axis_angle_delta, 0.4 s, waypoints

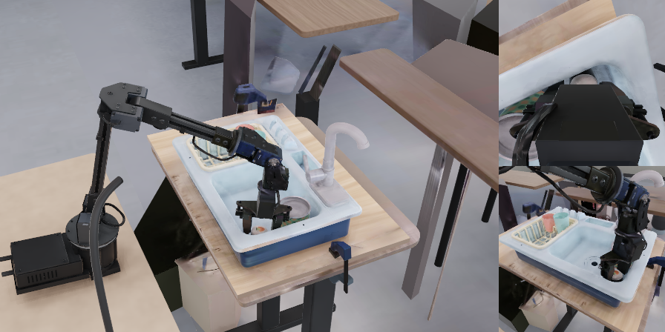R 297 -134 68, -13 4 -99, -90 43 13, 40. Camera -61 -873 824, 33 73 -60, 91 -42 -1

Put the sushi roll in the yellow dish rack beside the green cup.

position: -0.2 -0.1 -0.8; rotation: 0.15 0.93 0.34 0.9; gripper: 2.6
